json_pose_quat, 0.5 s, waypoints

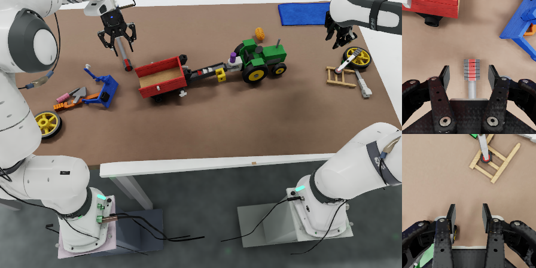R 470 -497 181, 8 -11 -99, -94 -34 -4, 41. L 550 274 91, -36 -12 -93, -31 95 -1, 58. Camera -235 17 914, 44 -3 -90, -6 -100 0
{"right": {"position": [0.470, -0.497, 0.181], "rotation": [0.020, 0.815, -0.576, 0.064], "gripper": 0.041}, "left": {"position": [0.550, 0.274, 0.091], "rotation": [0.189, 0.153, -0.969, 0.034], "gripper": 0.058}}

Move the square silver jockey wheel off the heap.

{"right": {"position": [0.489, -0.589, 0.155], "rotation": [0.007, 0.825, -0.561, 0.064]}, "left": {"rotation": [0.189, 0.153, -0.969, 0.035]}}
